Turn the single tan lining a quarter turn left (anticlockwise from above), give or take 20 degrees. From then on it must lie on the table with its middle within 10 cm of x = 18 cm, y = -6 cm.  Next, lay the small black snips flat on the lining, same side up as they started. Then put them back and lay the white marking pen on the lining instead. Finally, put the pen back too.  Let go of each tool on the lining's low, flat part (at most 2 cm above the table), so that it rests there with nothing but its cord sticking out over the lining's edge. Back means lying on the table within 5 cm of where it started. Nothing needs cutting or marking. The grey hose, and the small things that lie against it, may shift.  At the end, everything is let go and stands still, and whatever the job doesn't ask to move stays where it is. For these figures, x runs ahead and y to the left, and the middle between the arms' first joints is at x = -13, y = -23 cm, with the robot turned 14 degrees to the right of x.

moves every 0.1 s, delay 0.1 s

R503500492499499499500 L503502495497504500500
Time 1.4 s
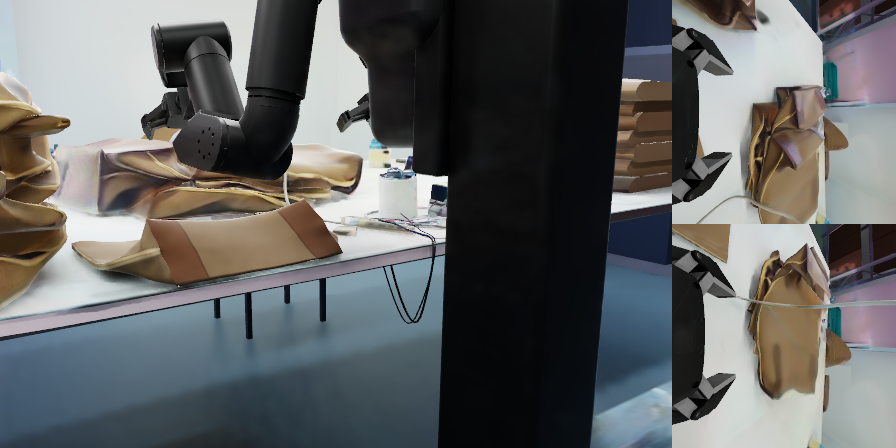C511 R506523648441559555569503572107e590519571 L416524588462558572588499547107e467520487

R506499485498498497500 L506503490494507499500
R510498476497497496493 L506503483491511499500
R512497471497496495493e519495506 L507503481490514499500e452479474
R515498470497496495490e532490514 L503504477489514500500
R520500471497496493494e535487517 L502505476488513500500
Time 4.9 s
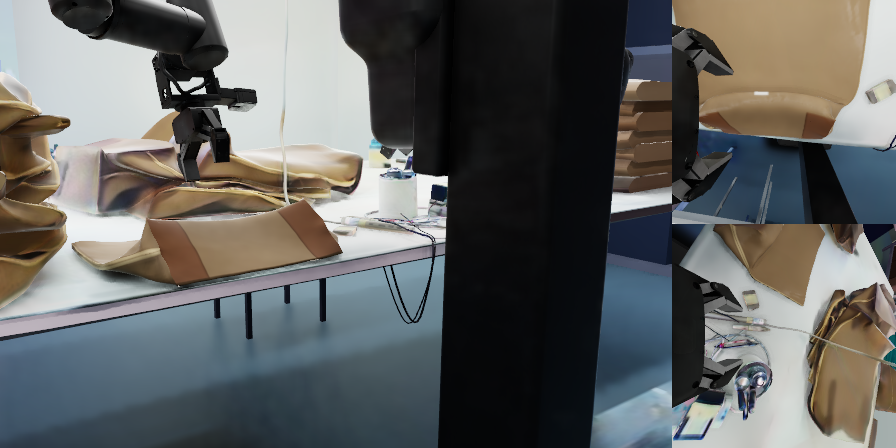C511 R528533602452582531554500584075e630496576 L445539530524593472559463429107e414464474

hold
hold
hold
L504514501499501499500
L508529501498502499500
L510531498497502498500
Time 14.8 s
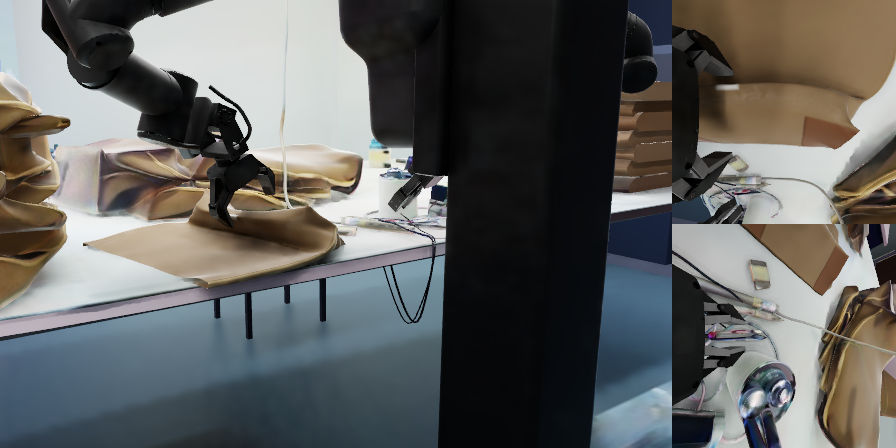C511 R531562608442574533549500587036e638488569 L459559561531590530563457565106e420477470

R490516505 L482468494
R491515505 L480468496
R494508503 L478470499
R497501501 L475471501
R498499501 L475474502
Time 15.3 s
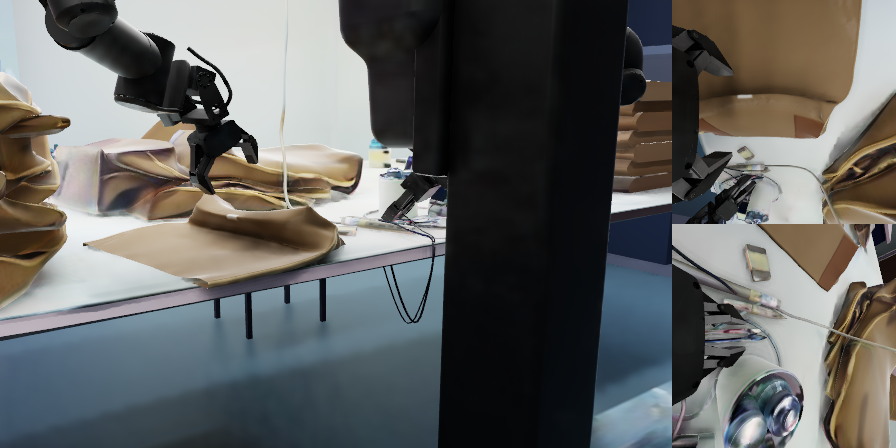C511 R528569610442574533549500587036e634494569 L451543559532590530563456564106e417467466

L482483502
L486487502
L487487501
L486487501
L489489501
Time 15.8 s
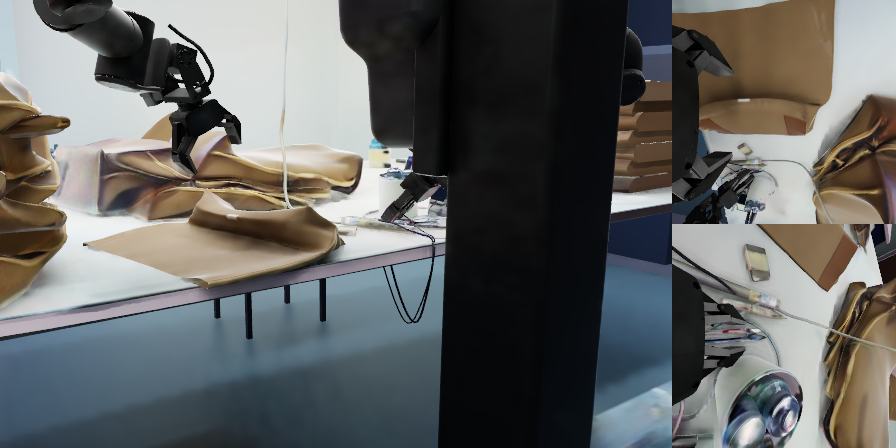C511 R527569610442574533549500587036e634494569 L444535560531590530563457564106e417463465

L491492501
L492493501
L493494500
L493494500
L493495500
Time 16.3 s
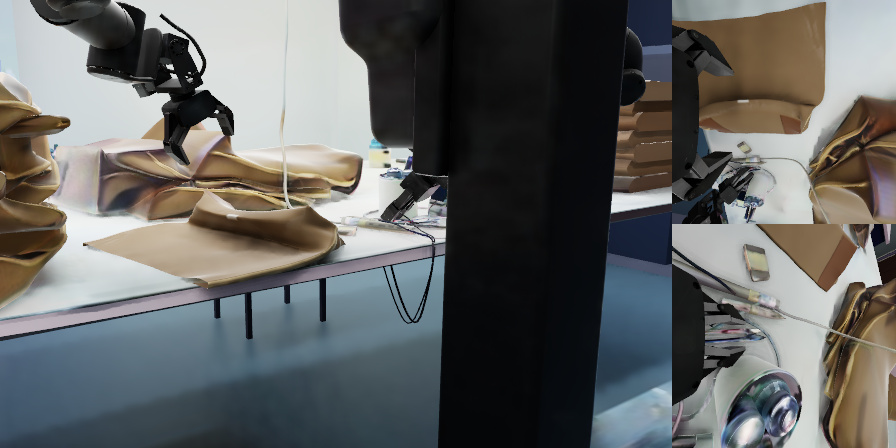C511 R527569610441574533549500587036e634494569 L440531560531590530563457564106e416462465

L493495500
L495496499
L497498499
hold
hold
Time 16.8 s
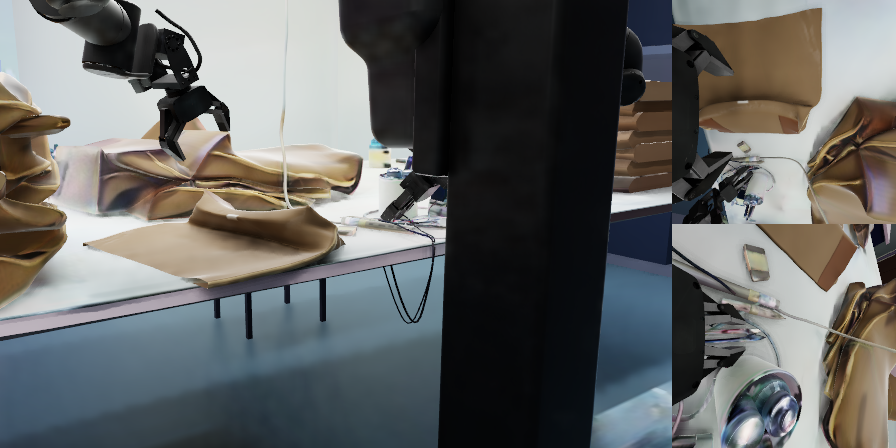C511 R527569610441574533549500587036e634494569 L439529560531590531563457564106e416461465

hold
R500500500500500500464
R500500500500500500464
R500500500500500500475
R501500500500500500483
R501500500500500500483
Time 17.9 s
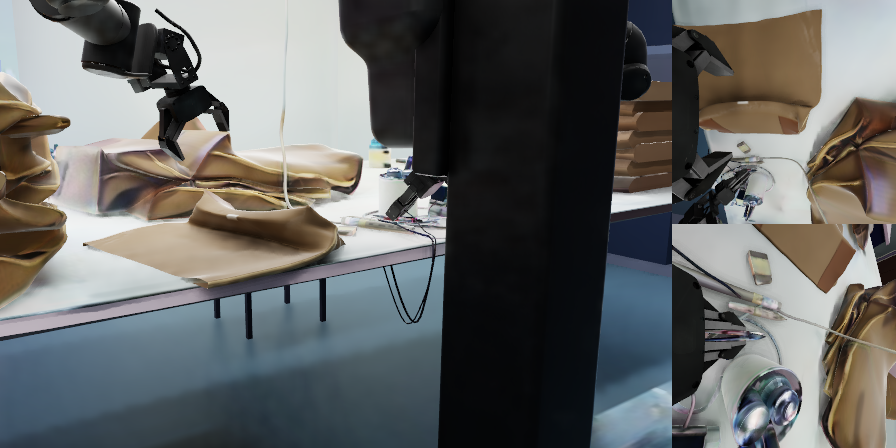C511 R530565608442575532548500588017e636491569 L438529560531590531563457564106e416461465

R482455482500492501490
R475461475501490501490
R470465469501488500490
R468464469501487501490
R479476482501492502490
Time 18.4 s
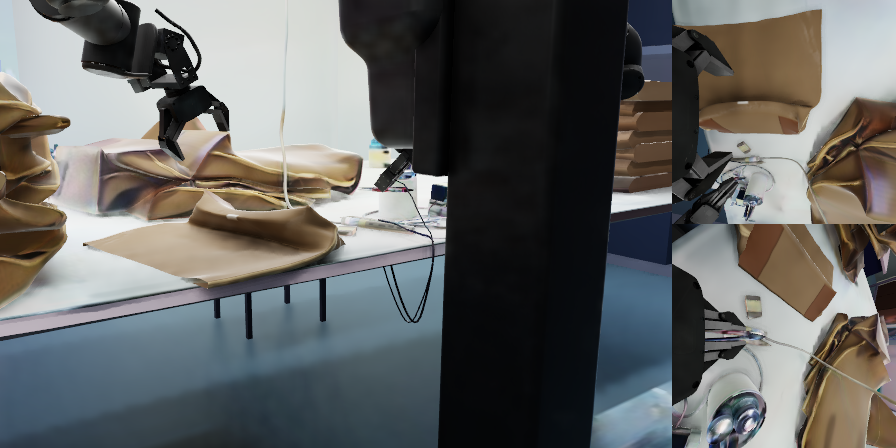C511 R520547596438575522534501594017e635491574 L438529560531590531563457564106e416461465

R491490496
hold
hold
hold
hold
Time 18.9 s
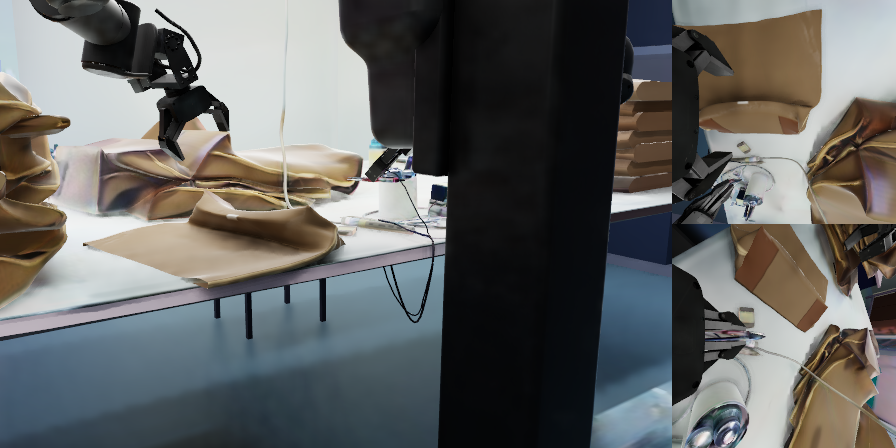C511 R517543593436574520530500595017e631494577 L438529560531590531563457564106e416461465

R490499491500497500490
R480498482500493500490
R472496477500491501490
R471496476501491501490
R470496475500490501490
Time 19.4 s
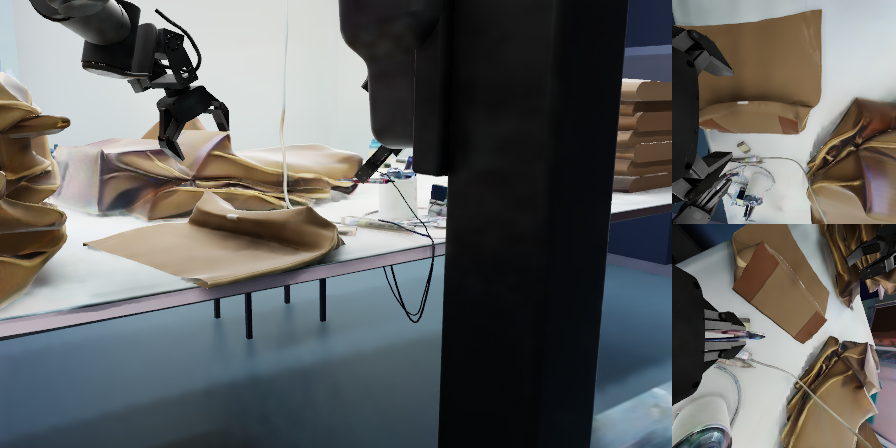C511 R509543586435575514521500598017e624501578 L438529560531590531563457564106e416461465

R471496474500490500490
R471496474500491500490
R471496473500491501490e466514512
R473497472500492501490e468510513
R475498473500493501490
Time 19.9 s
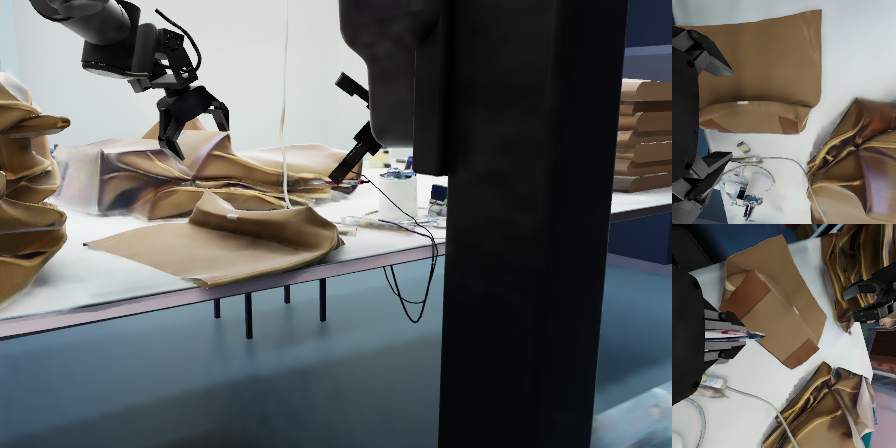C511 R496541573434575504505500600017e607511581 L438529560531590531563457564106e416461465

R475499470499493500490
R476500470500494500490
R477499469500494501490e468508501
R478500469500494500490e470505504
R478500470500495500490
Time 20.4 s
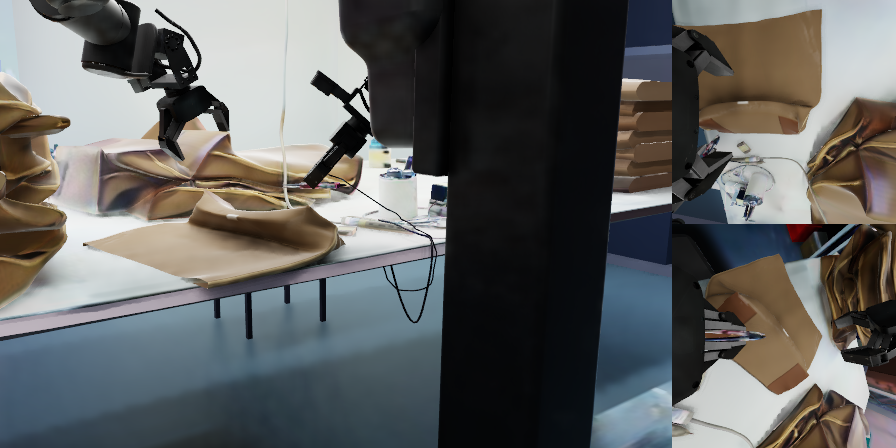C511 R484541558433574497495500600017e591516580 L438529560531590531563457564106e416461465

R479500468500495500490
R480501467500495500490
R479500468499496500490e471501500
R480500468499496500490e470499503
R479501470501495500490
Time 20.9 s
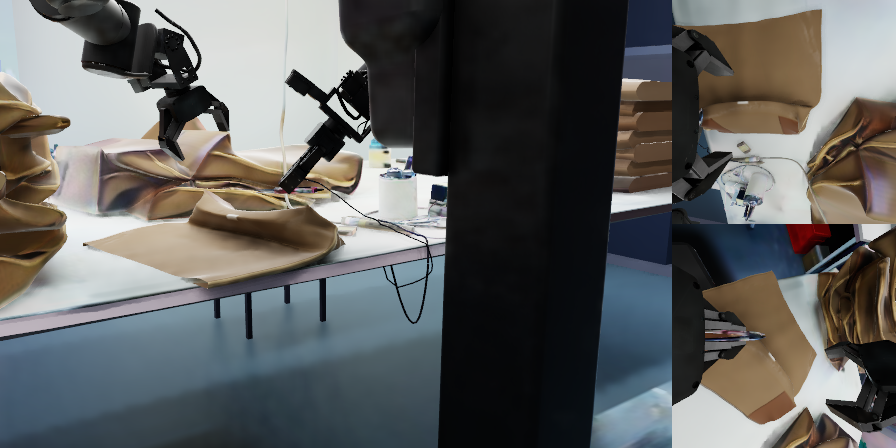C511 R474541542434574491487500599017e575519577 L438529560531590531563457564106e416461465

R480501467500495500490
R480502468500496500490
R480503469500496500490e471495501
R481510470500496500490e473492509
R482519475501496500490
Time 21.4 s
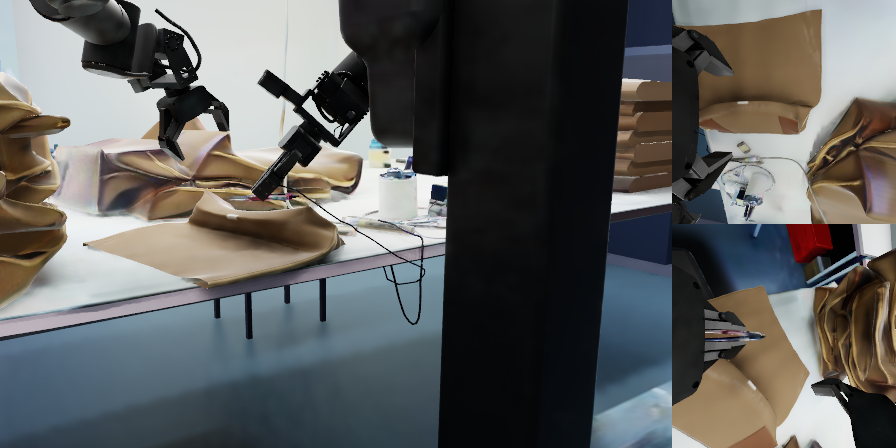C511 R463543526434574486480501598017e562518575 L438529560531590531563457564106e416461465

R486522476500496500490
R492526484
R497529493
R500529498
R500524499
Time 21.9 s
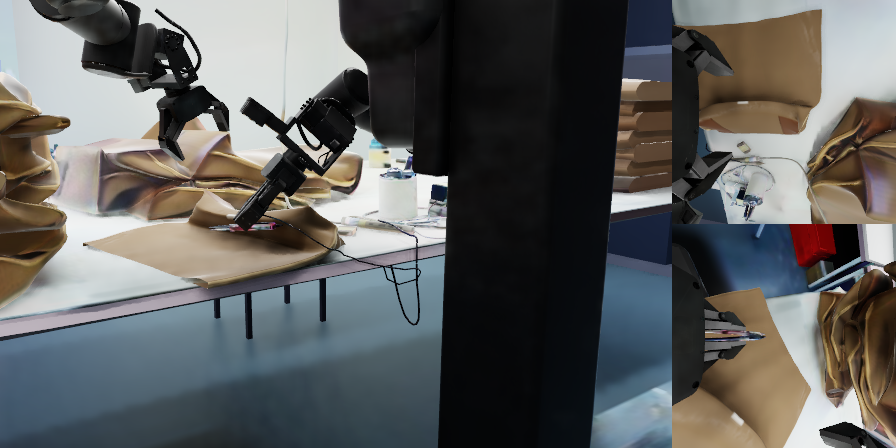C511 R458554518435574484476500597017e557516576 L438529560531590531563457564106e416461465

R501515500
R501512500
R500511500
R501512500
R501510501e498498505
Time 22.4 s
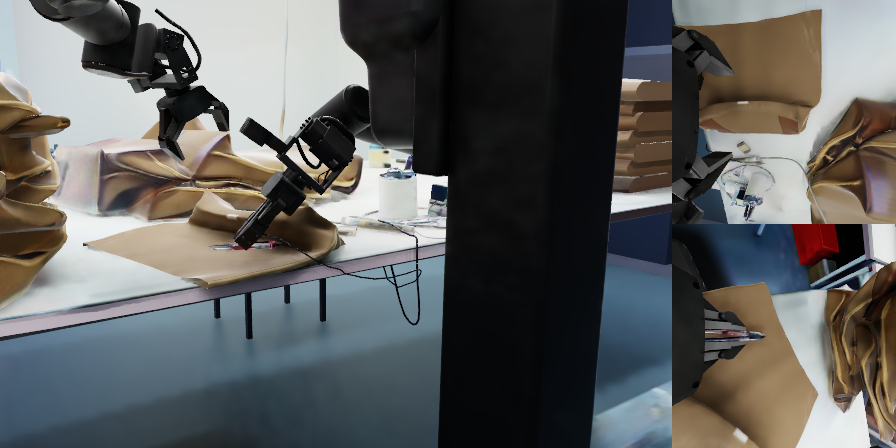C511 R458562518435574484476500597017e557516577 L438529560531590531563457564106e416461465

R501508501e498498505
R500508502
R500508500
R501508500
R501504500
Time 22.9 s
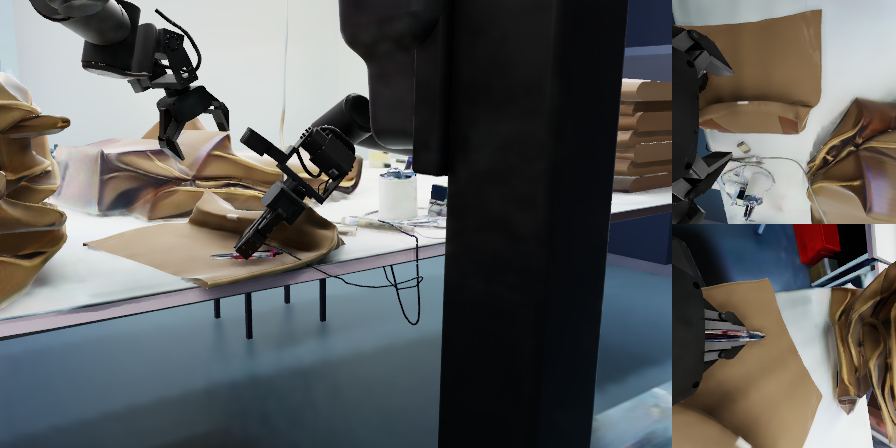C511 R458566518435574484476500597017e557516578 L438529560531590531563457564106e416461465

R501502501
hold
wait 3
R500500500500500500521
R500500500500500500521
R500500500500500500518
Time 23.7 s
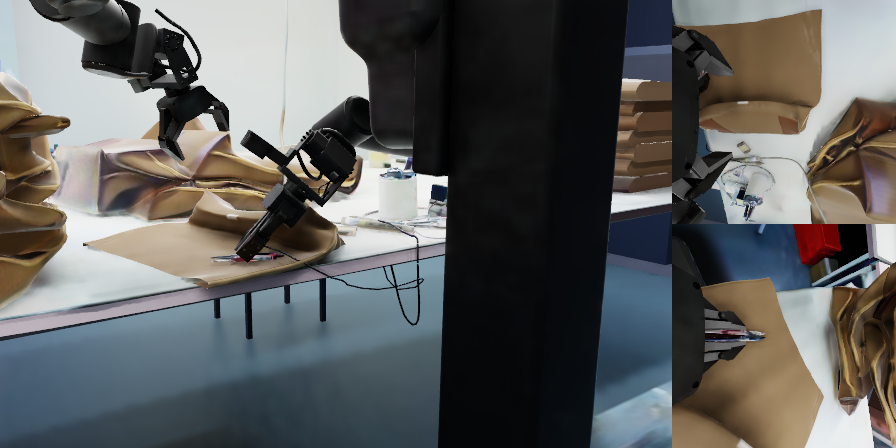C511 R458566518435574484476500597025e557516578 L438529560531590531563457564106e416461465

R500500500500500500505
hold
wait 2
R505478501
R510457502
R504465501
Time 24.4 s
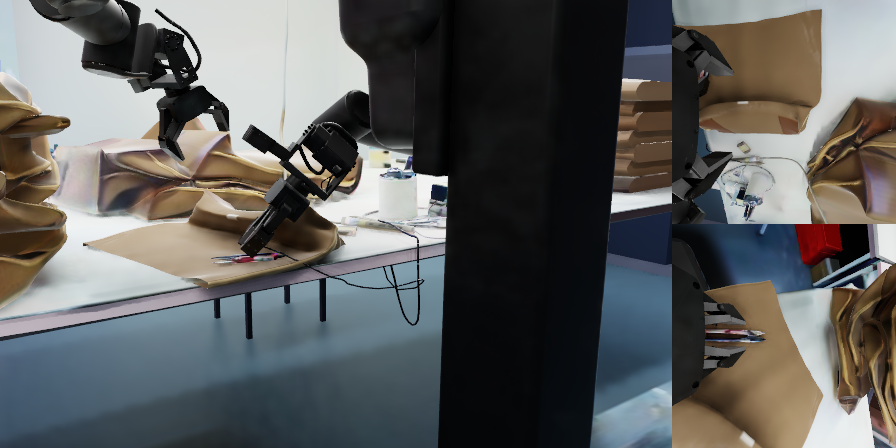C511 R460561519436575484476500597036e558516579 L438529560531590531563457564106e416461465

R500488500
hold
hold
R500510500
R498518500
R499520500
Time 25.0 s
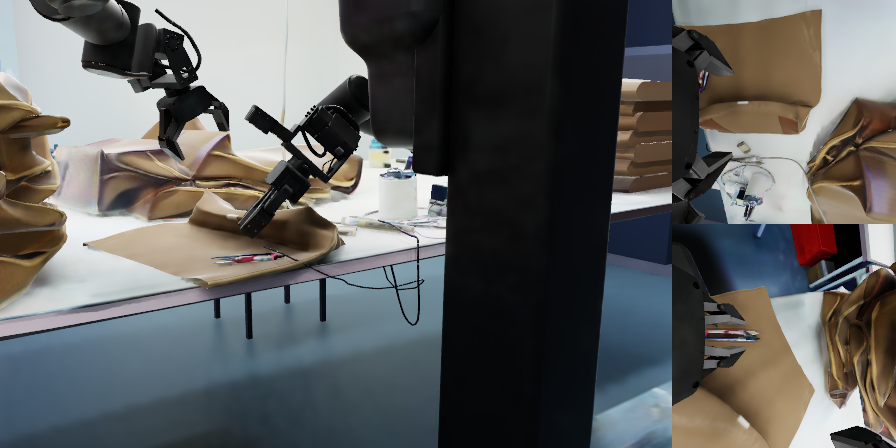C511 R460557519435574484476500597036e558516579 L438529560531590531563457564106e416461465

R499512501
R498509500
R496508500
R496508499
R496506499
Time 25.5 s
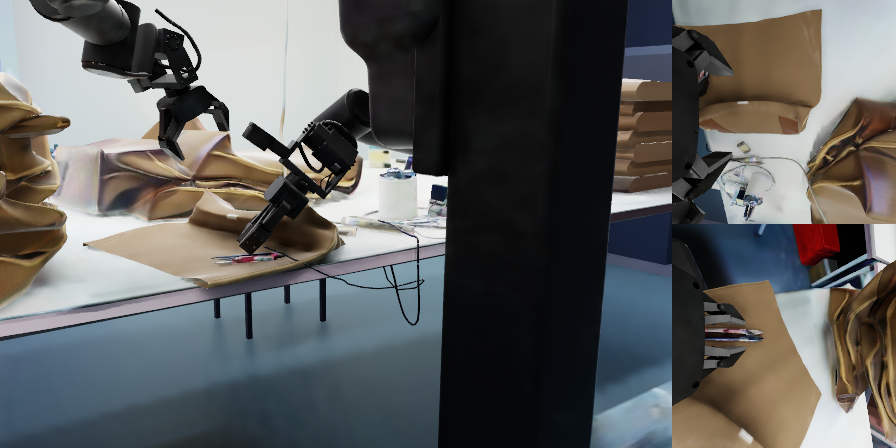C511 R459564519435574484476500597036e558516579 L438529560531590531563457564106e416461465

R497506498
R497506498
R497506498
R497503499
R498501500500499500463
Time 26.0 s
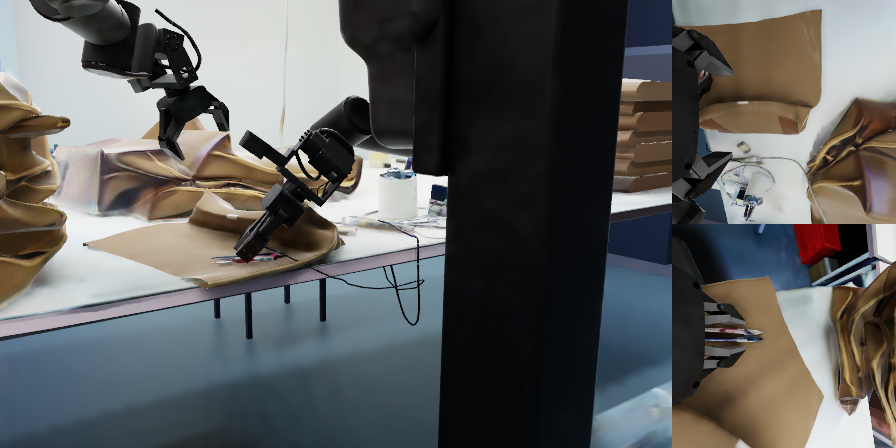C511 R457567518435574484476500597036e557516578 L438529560531590531563457564106e416461465

R499499500500499500463
R500499500501500500474
R500500499500500500483
R500500498500500500483
R500500499500500500483
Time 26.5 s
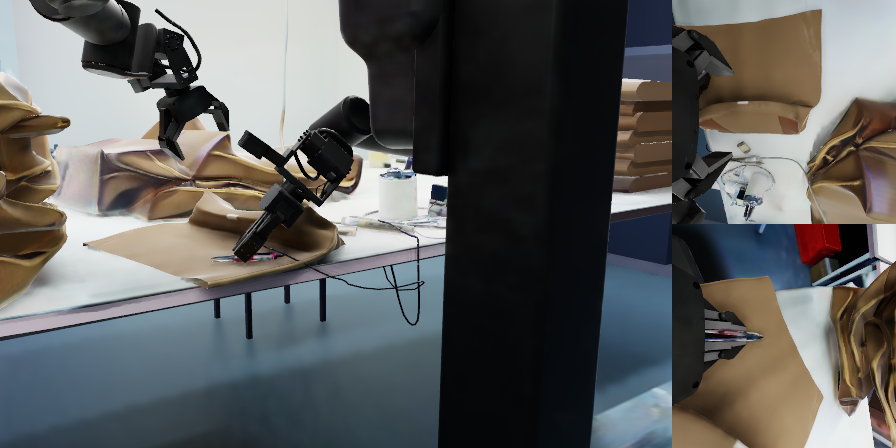C511 R457567519435574484476500597017e556516578 L438529560531590531563457564106e416461465

hold
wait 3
R500481500
R500462500
R500450506
R505453513499502502490
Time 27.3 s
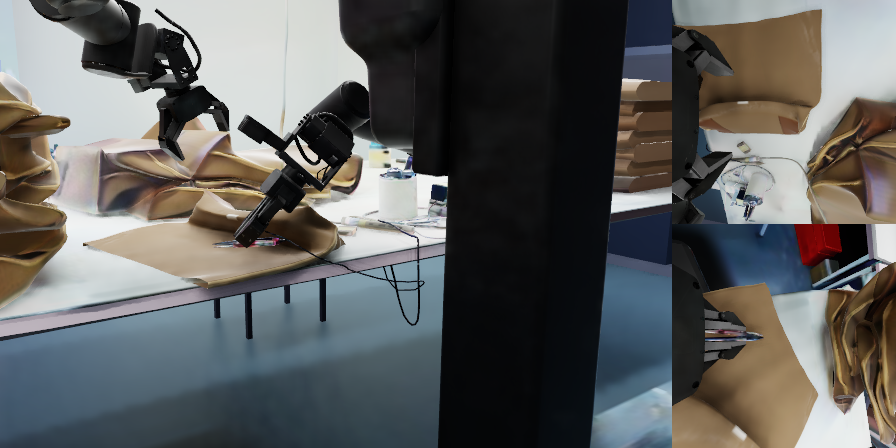C511 R458558518436575484475500597017e556515578 L438529560531590531563457564106e416461465

R512461524500504501490
R517468530500505500490
R510482521500503501490
R502493508e504499507
hold
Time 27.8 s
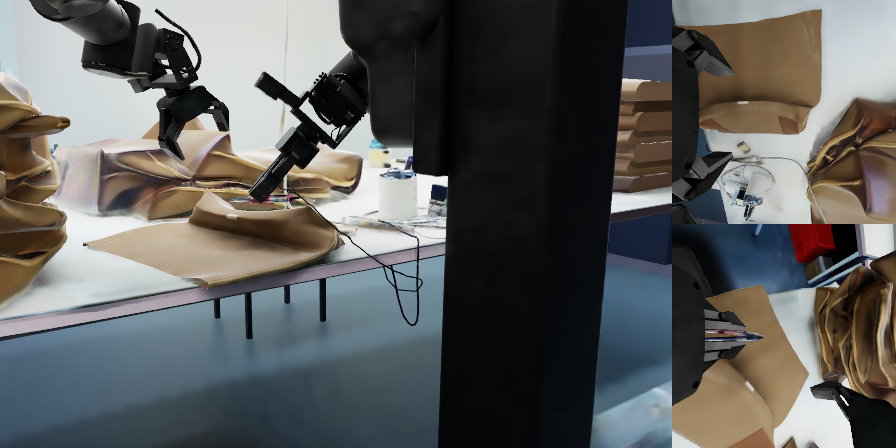C511 R463543527435574487480500598017e560516580 L438529560531590531563457564106e416461465

R499500502
R499500502
R499500502
hold
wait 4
R508499512500502500490
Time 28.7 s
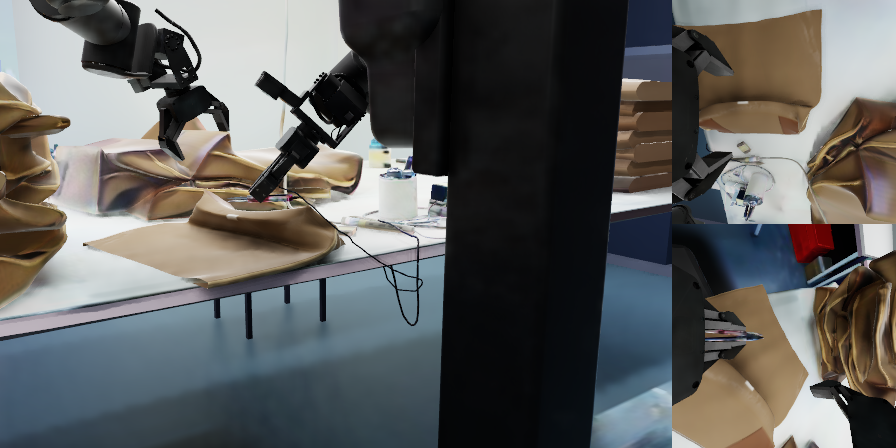C511 R463543528434574487480500598017e561516581 L438529560531590531563457564106e416461465

R515499523500503500490
R520499530499504500490
R521498529499504500490
R521498530500504500490e527493522
R512499517e515494516
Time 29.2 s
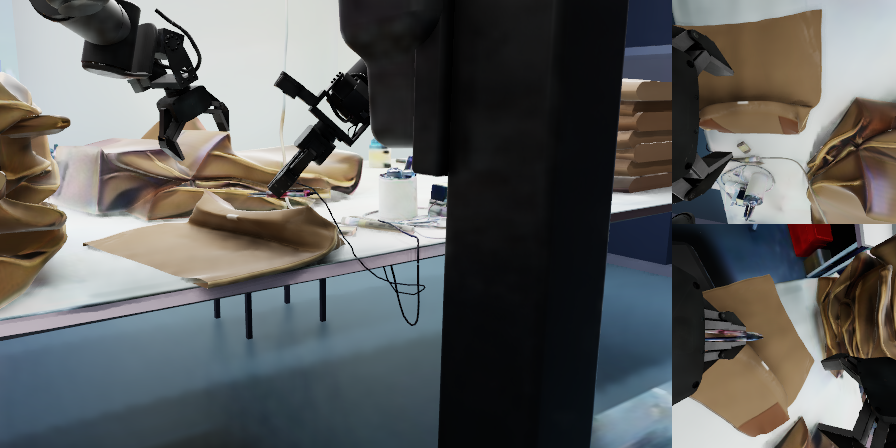C511 R471542540434574490485500599017e571515588 L438529560531590531563457564106e416461465

R512499520501503500490
R517497524500503500490
R521498532500504500490
R513499518
R514500517500503500490
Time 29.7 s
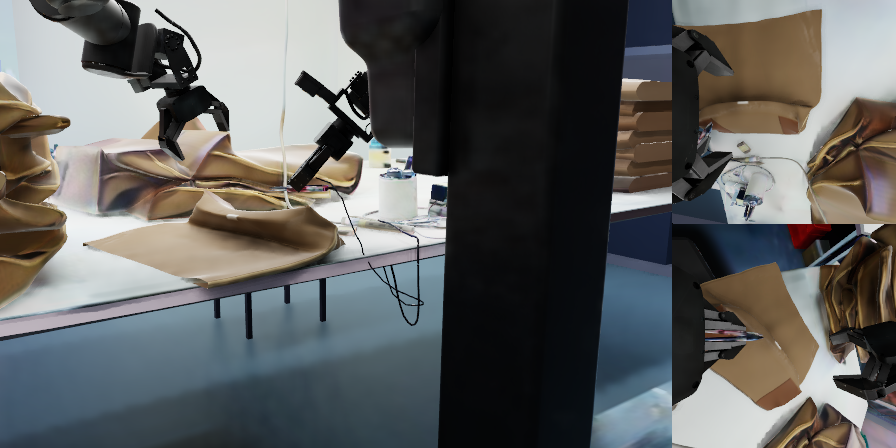C511 R479542552434575494491500600017e582511596 L438529560531590531563457564106e416461465

R518499523499504500490
R522500531500505500490
R513500518
R514501517500503500490
R519502522500505500490
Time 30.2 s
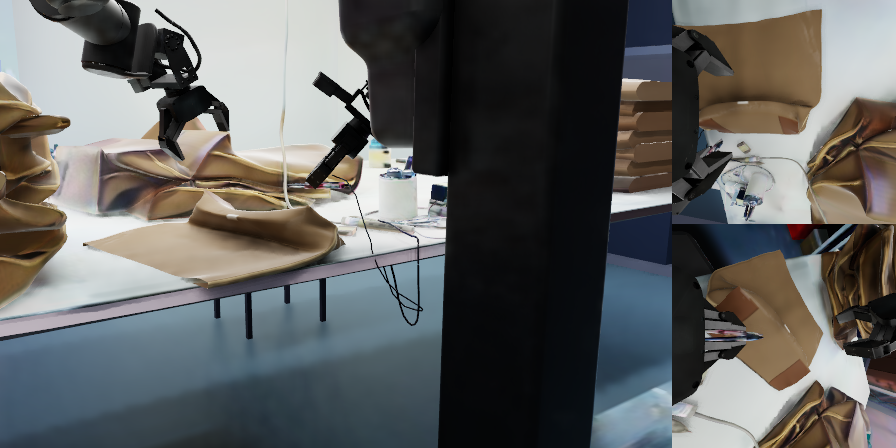C511 R487542563433574498497500600017e594505600 L438529560531590531563457564106e416461465

R524504530501507500490e537484502
R515502516500504500490
R516504515499504499490
R520505520499506500490
R526508528500508500490
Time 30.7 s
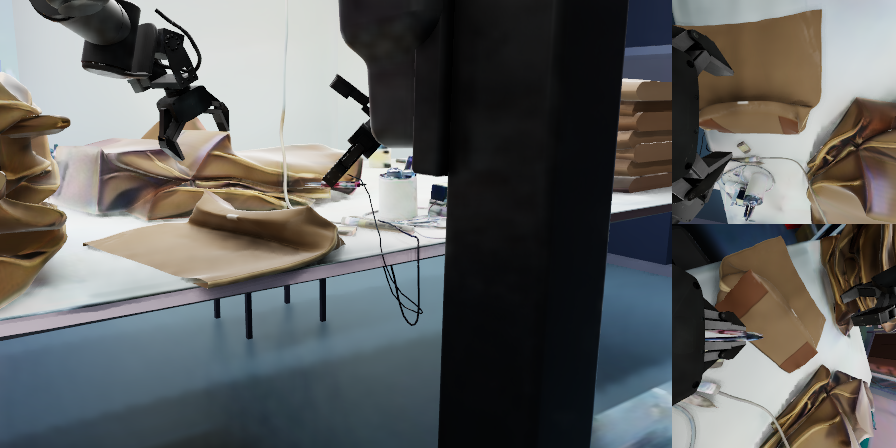C511 R495543574433574504506500600017e607499602 L438529560531590531563457564106e416461465

R517505515500504499490
R517506514500505499490
R521507519500508500490
R528512525500509499490
R517508513499505499490
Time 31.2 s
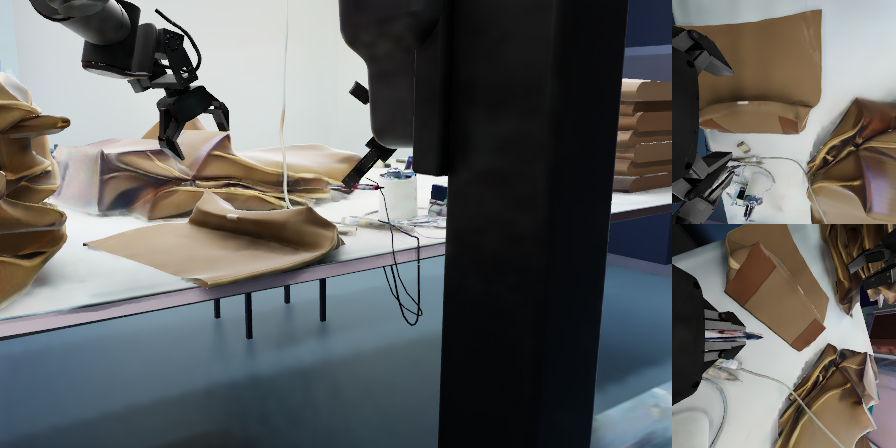C511 R505546585434574513519500598017e619489602 L438529560531590531563457564106e416461465

R517508514500505499490
R521508519500508500490
R528513525500509499490
R518509513499505499490
R518509514500505499490
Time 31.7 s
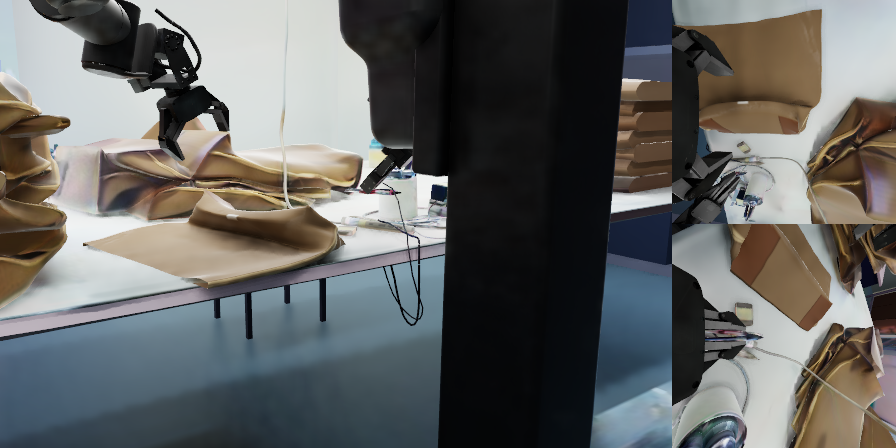C511 R515550595436574521531500595017e628480601 L438529560531590531563457564106e416461465

R521509519500508500490e513485495
R528514525500509499490e513482496
R517510513499505499490
R514515510500504499490
R513519510499505500490
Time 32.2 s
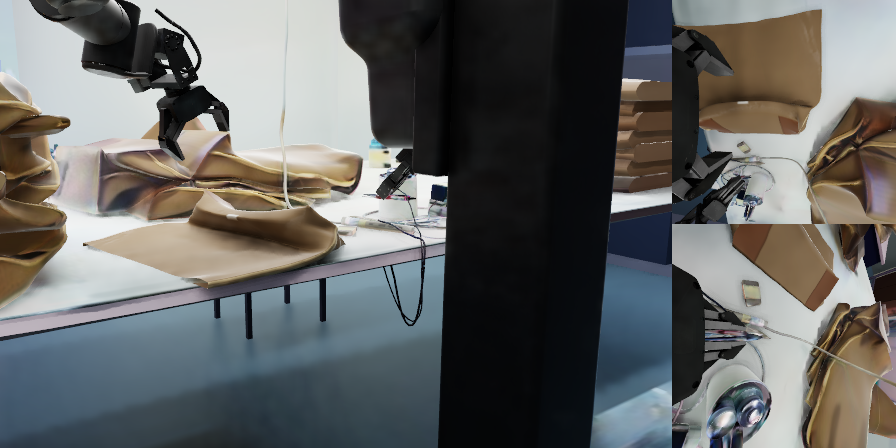C511 R523554604439574528541500591017e632473600 L438529560531590531563457564106e416461465

R516523510499505499490
R513519508500504499490
R508512503
R503511499
R501512498
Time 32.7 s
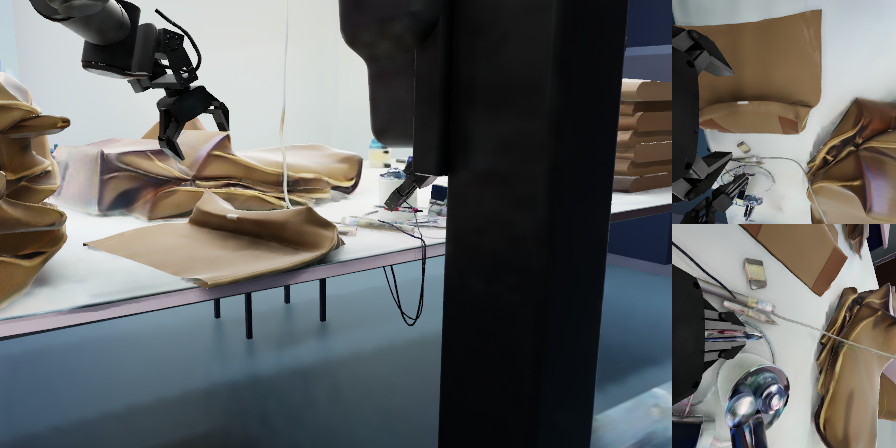C511 R528562609441574532547499588017e633474599 L438529560531590531563457564106e416461465

R501512498
R501510498499501500490
R501509498
R501508497
R501508497
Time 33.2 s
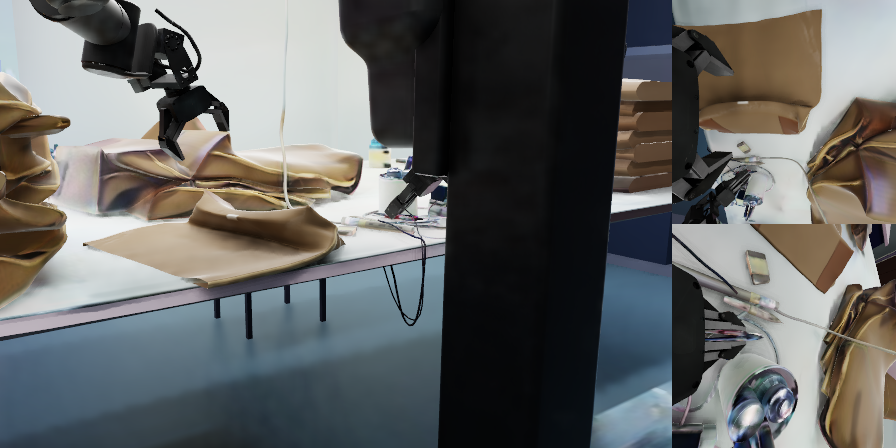C511 R529566610441574533548499588017e633477597 L438529560531590531563457564106e416461465

R501508498
R501506498
R500503497
R500501497
R500501497
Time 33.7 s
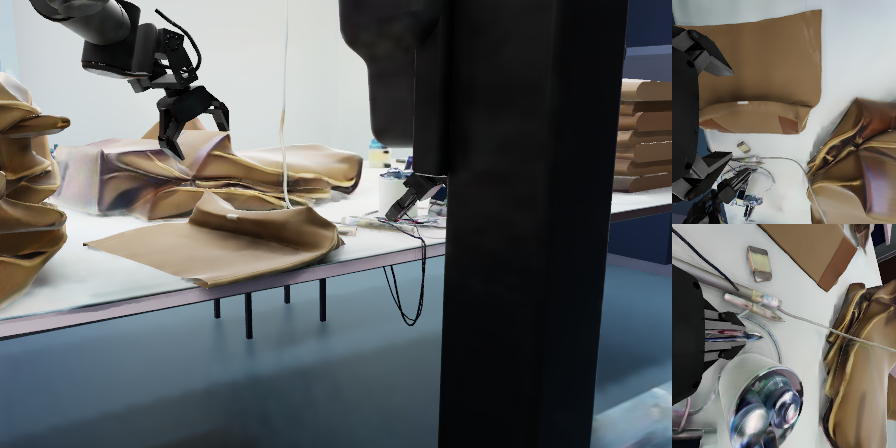C511 R529568610441574533548500588017e632478597 L438529560531590531563457564106e416461465

R500501497
R500501497
R500501497
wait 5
R500500500500500500516
R500500500500500500516
R500500500500500500514
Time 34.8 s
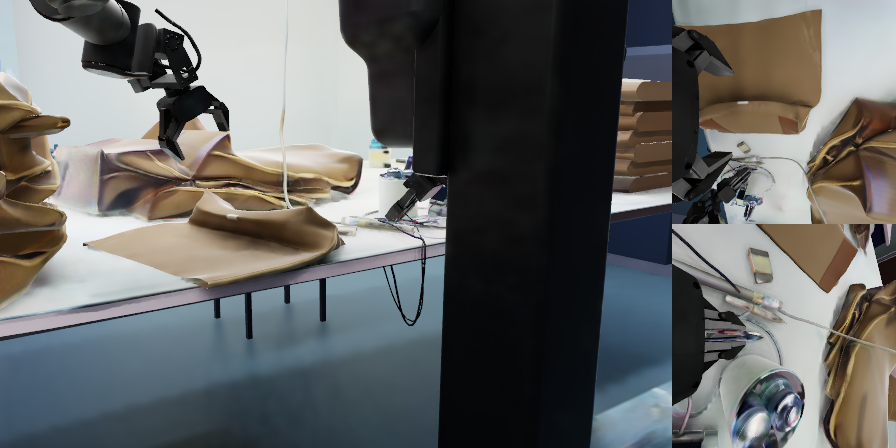C511 R529568609441574532548500588023e632478597 L438529560531590531563457564106e416461465

hold
hold
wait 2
R506484496
R512467491500501500500
R497470491500506500496
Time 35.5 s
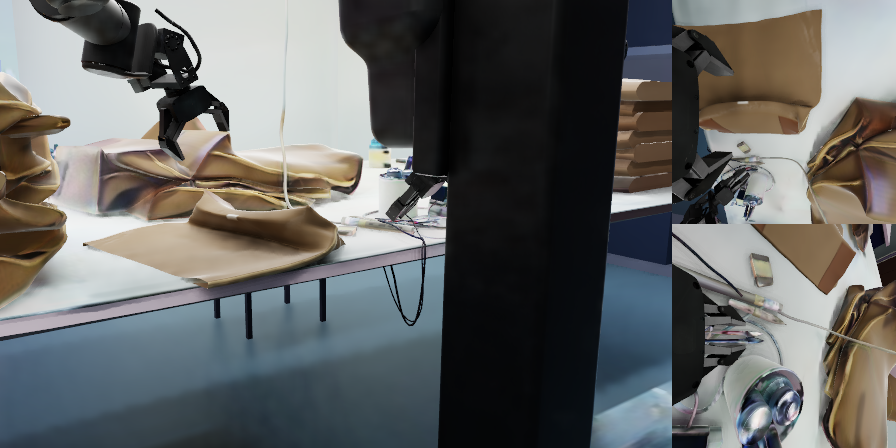C511 R531564608442574532549500587032e633477597 L438529560531590531563457564106e416461465

R482484490500510500500
R476490490500509501500
R479493494500507501494
R482496497500506501494
R485498498500505501500
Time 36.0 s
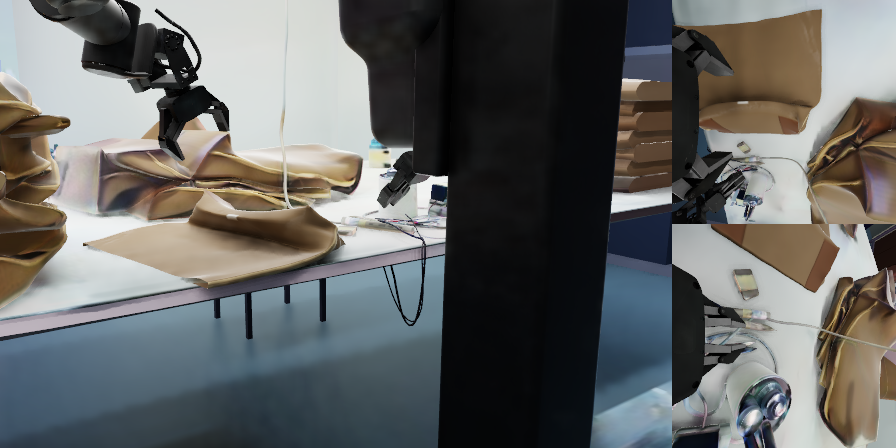C511 R524558603447575540560500580026e631482595 L438529560531590531563457564106e416461465

R489499498500504501500
R492499499
R493500499500502500500
R493500500500503500500
R493500499500503500500
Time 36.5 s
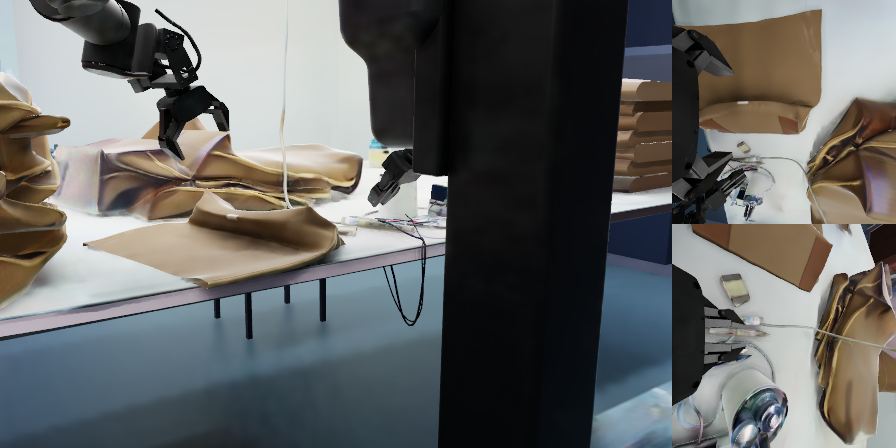C511 R519557602449574543565500576023e628489592 L438529560531590531563457564106e416461465

R494500500500503500500
R496500500
R498500501
hold
hold
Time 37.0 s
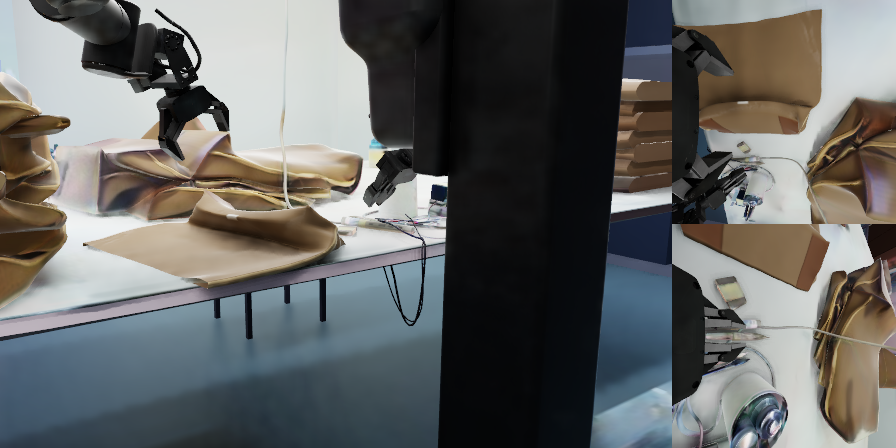C511 R517557601450574544567501574023e626493591 L438529560531590531563457564106e416461465

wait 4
R496508505
R493515509
R493516510
R495513508
R495511505
R496509504
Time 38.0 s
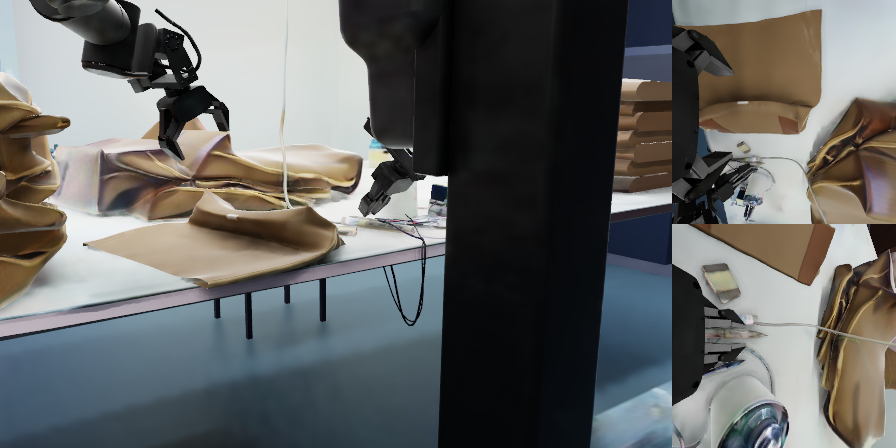C511 R514564605450575544567500574023e623496590 L438529560531590531563457564106e416461465

R497507503
R497506503
R497505502
R497505502
R497506502
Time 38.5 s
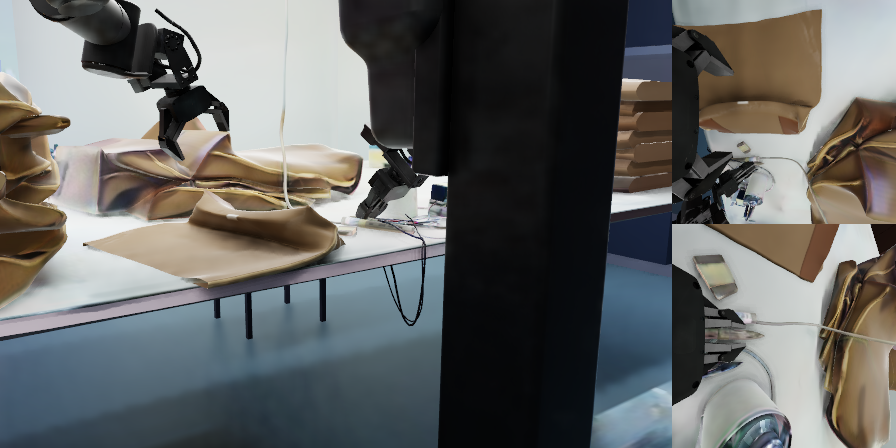C511 R513567606450575544567500574023e621498590 L438529560531590531563457564106e416461465

R498504502
R499501501501500500476
R499499501501500500476
R499499500500500500482
R499499500500500500482
